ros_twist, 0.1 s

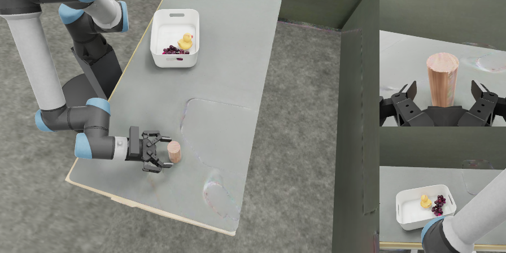R 653 -141 66, 61 67 -42, 74 -67 0, 85. Camera 919 -331 885, -31 34 -89, 74 67 0

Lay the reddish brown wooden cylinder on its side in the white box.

twist: {linear: {x: 0.011, y: 0.017, z: -0.009}, angular: {x: -0.03, y: -0.01, z: -0.07}}
gripper: {position: 0.045}
